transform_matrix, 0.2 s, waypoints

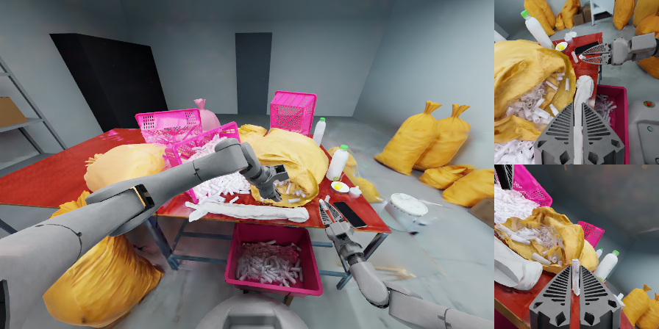R 549 -353 88, 100 4 1, 2 -82 58, 17. L 533 -123 159, 30 -49 -82, -95 -13 -28, 18. Base. Camera 46 24 659, 83 0 -55, 0 -100 0
right matrix: -0.033 0.022 0.999 0.549 0.576 -0.817 0.037 -0.353 0.817 0.577 0.014 0.088; gripper: 0.017
left matrix: -0.030 -0.953 0.303 0.533 -0.861 -0.129 -0.492 -0.123 0.508 -0.275 -0.816 0.159; gripper: 0.018
base: 0.000 0.000 0.000

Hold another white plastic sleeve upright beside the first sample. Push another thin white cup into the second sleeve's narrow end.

right matrix: -0.022 -0.002 1.000 0.553 0.433 -0.901 0.008 -0.360 0.901 0.433 0.021 0.089; gripper: 0.004
left matrix: -0.030 -0.953 0.301 0.532 -0.860 -0.129 -0.493 -0.123 0.509 -0.274 -0.816 0.158; gripper: 0.020
